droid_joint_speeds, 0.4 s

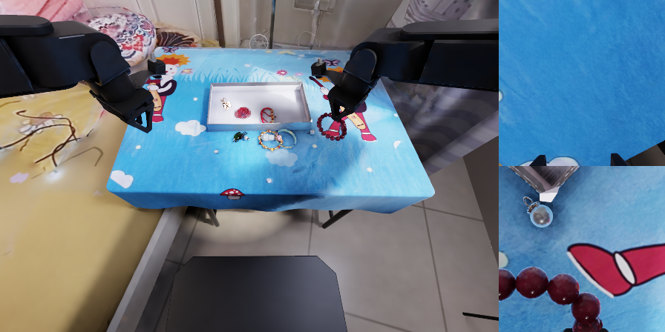R joints -82 40 104 -89 -84 -4 70, 588 -205 84, 4 0 -100, 72 -69 3, 11. L joints 87 -54 -104 106 88 18 -73, 523 262 123, 1 0 -100, -57 -82 0, 29. Torso joints 160. Base. Camera 217 26 469, 50 -1 -87, -1 -100 0

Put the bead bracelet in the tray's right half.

[0.00, -0.29, -0.04, 0.45, -0.03, 0.17, -0.01, 0.97, 0.00, 0.00, 0.00, 0.00, 0.00, 0.00, 0.00, 0.70, 0.000, 0.000, 0.000, 0.000]
